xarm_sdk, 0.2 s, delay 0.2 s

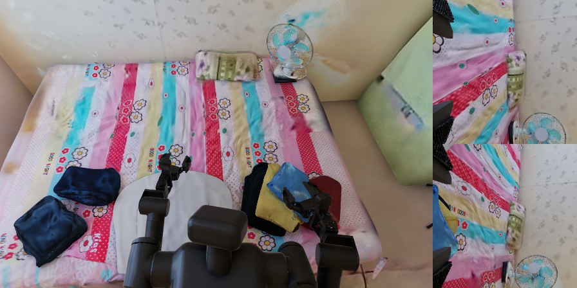R 374 -318 306, 91 31 -27, 31 -95 -2, 82. L 590 214 187, 96 -18 -24, -18 -98 2, 82. Camera -110 10 1296, 57 1 -82, 2 -100 1
right.set_servo_cartesian([373.6, -317.6, 305.6, -176.3, -74.0, 14.7])
right.set_gripper_position(850)
left.set_servo_cartesian([589.5, 213.8, 186.8, 175.2, -76.3, -5.6])
left.set_gripper_position(850)

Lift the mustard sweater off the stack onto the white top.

right.set_servo_cartesian([376.4, -330.1, 295.2, -183.7, -70.8, 28.9])
left.set_servo_cartesian([569.2, 177.9, 182.6, 160.1, -69.7, 5.8])
